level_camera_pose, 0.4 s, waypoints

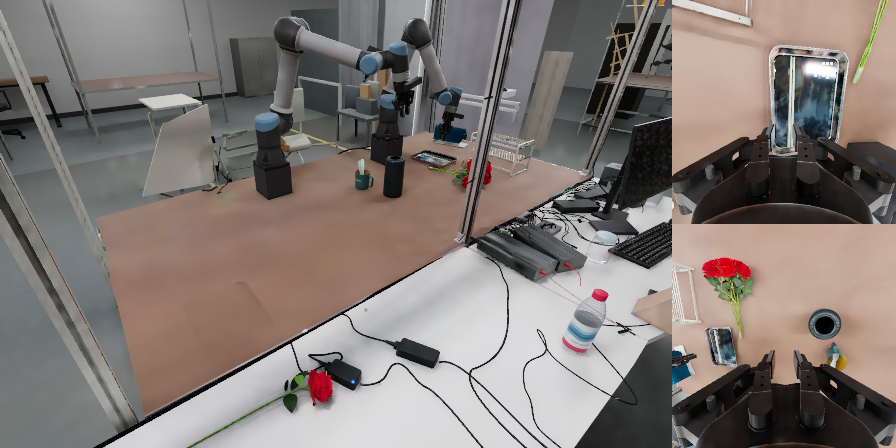R 324 372 1678, 22 96 17, -75 28 -60, 26. L 684 647 2202, -20 96 -19, -70 -28 -65, 26. Camera 777, 0 51 86, 100 1 0
R581593669522596517425528440026 L671662800480596481430472435026

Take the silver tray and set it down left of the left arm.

R581593669522596517425527440026 L667651801480596481430472435026
